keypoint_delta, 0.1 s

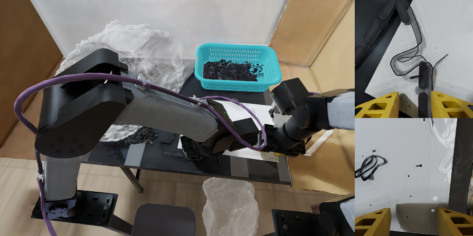R 241 544 261, -11 99 13, 97 13 -18, 40. L 25 545 286, -18 87 46, 96 5 28, 27. Camera 561, -4 82 58, 100 5 0

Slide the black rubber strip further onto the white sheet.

R500500500496499501505500499 L500500500496500499505500501
